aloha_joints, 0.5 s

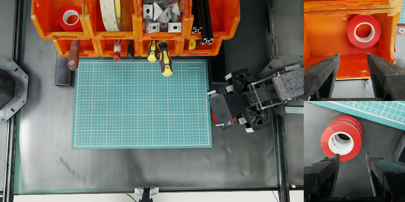R joints 16 -19 48 1 56 -1, -69 -244 108, -3 7 -100, 96 29 -1, 33. L joints 26 -7 -8 -2 100 26, 140 174 340, -1 -10 -99, -100 1 1, 33. Camera -146 -6 678, 16 -2 -99, -2 -100 2
[0.462, -0.130, -0.140, -0.042, 1.751, 0.450, 0.58, 0.283, -0.334, 0.845, 0.010, 0.972, -0.013, 0.58]

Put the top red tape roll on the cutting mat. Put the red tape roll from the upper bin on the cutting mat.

[0.454, -0.137, 0.140, -0.038, 1.485, 0.454, 0.57, 0.271, -0.189, 0.904, 0.014, 0.775, -0.027, 0.57]
